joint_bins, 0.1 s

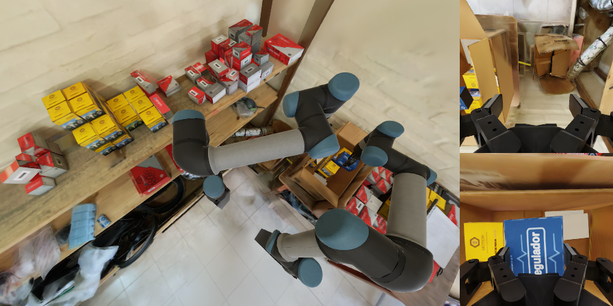R joints -179 -73 83 -99 -100 98, 604 -200 278, -1 -17 -98, -99 12 -1, 64. L joints -221 -95 82 -88 -82 146, 480 104 472, 24 -3 -97, 12 99 0, 85. Camera -56 142 1049, 30 25 -92, 65 -76 1

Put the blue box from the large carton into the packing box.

128 130 134 120 128 128 194 128 128 128 128 128 128 255
